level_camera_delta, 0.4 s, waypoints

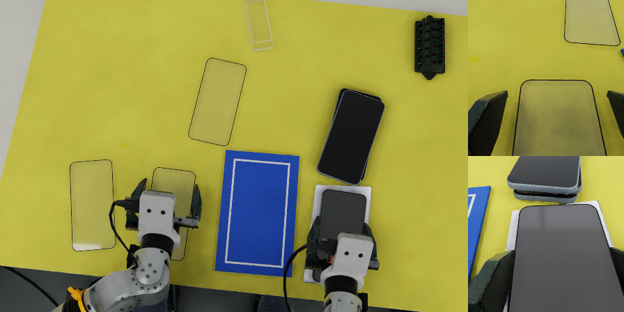R 173 957 78, 12 48 87, 99 2 -15, 73. L -103 946 139, 11 48 87, 99 0 -12, 79. Camera 976, 0 98 20, 100 0 0

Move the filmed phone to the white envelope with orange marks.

R503501500500500499487 L500500500500500500501
